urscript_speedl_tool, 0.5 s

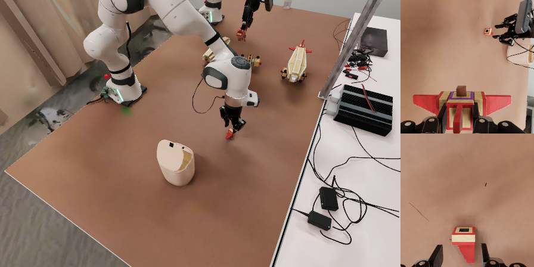R 116 790 654, 0 100 -1, 63 0 -77, 49. L 207 561 1128, -35 66 -66, -33 -75 -58, 31. Camera 848, -3 78 62, 100 3 0

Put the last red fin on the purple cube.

speedl(in_tool([0.000, 0.000, 0.053, 0.00, 0.00, 0.00]), a=5) # right
rq_move(113) # right
speedl(in_tool([0.000, 0.000, 0.000, 0.00, 0.00, 0.00]), a=5) # left
rq_move(254) # left
